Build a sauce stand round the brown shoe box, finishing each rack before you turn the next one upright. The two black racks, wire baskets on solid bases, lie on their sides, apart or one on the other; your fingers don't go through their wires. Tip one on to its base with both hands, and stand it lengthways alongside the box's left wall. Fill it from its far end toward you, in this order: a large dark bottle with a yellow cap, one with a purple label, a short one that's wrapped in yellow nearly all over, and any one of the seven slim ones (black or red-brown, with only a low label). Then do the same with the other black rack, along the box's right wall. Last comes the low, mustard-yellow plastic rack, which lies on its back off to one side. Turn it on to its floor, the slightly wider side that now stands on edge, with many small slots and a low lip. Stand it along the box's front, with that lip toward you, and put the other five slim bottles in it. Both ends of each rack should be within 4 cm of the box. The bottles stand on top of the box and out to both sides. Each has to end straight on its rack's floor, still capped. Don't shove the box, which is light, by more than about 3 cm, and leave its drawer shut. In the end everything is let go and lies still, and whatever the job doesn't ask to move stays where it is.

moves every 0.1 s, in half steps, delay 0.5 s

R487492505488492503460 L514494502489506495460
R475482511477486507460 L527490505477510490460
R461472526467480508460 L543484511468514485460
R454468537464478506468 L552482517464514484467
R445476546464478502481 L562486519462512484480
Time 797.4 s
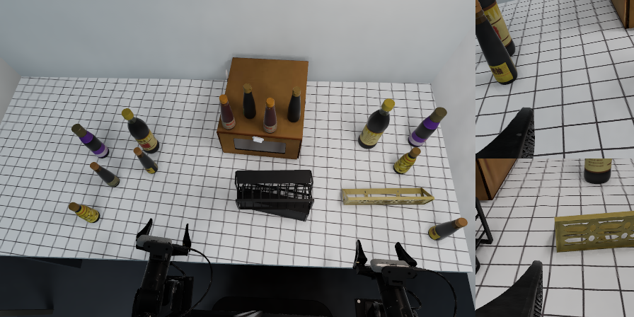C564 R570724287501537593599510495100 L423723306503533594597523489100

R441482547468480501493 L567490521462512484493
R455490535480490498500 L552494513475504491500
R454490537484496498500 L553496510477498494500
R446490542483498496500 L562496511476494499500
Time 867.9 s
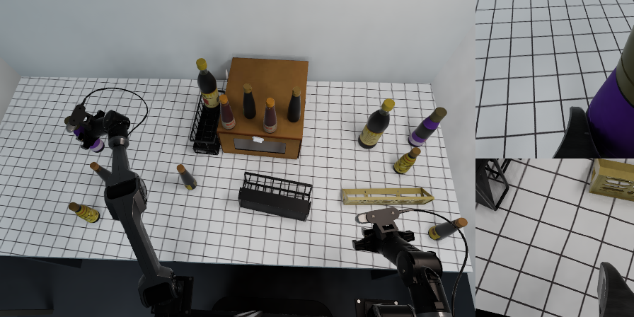C564 R563715295489586549599503517024 L337720389416551518522501598046

L573466542500536500490
L583466545500540500490
L585470543500540498490
L587476539500538498490
L586478535502538496490
L588480533502538496490
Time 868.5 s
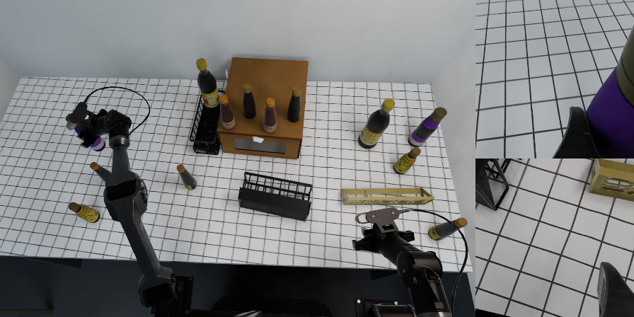C564 R563715295489586549599503517024 L341717391417551523529504596046

L590480533501540494490
L592480532501540494490
L594482530501540494490
L594482528501540494490
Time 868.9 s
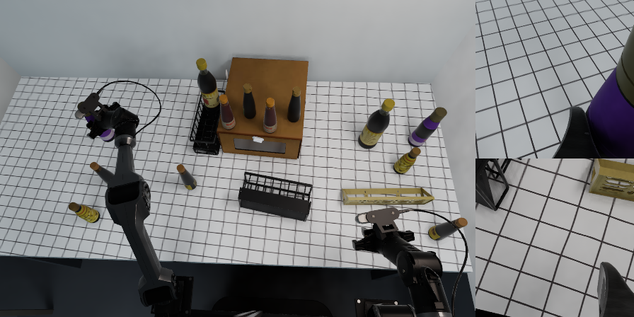C564 R563715295489586549599503517024 L354710397423550539548505588046

L595484526503540494490
L597484526503540494490
L599482526503542492490
L601482525503542492490
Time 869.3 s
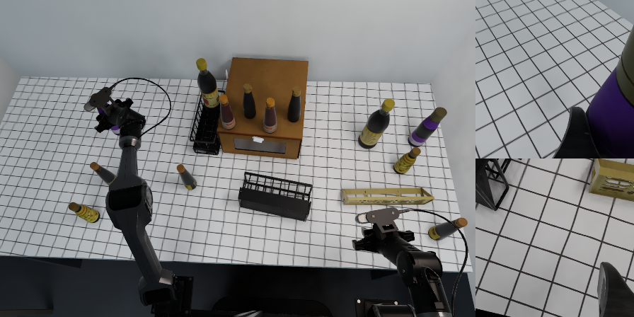C564 R563715295489586549599503517024 L367706400432551553564505577046

L601480523505542493490
L603480521505542493490
L603480521505542493490
L605480521505542493490
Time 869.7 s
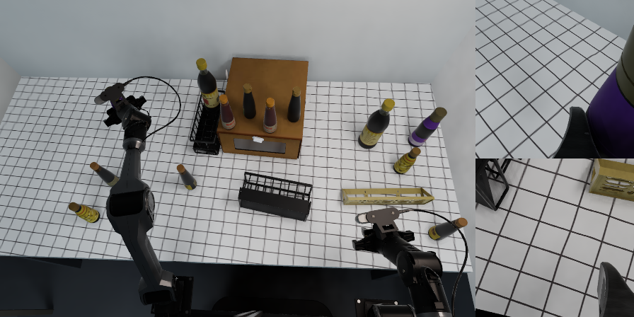C564 R563715295489586549599503517024 L380703403445552565578505562046

L605478521507542493490
L607480521507544493490
L607480521507544493490
L607480523507544493490
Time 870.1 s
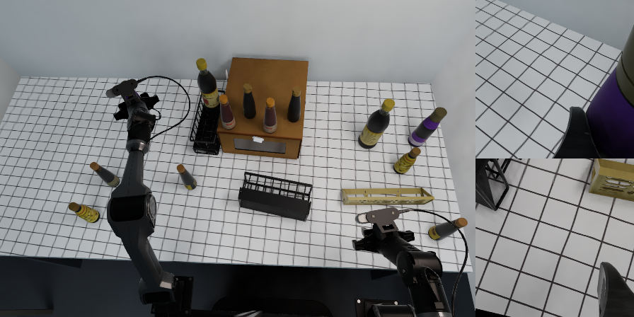C564 R563715295489586549599503517024 L393700405460554574589505545046

L607480523509544493490
L605476525511544493490
L605482525509544493490
L603488523509544491490
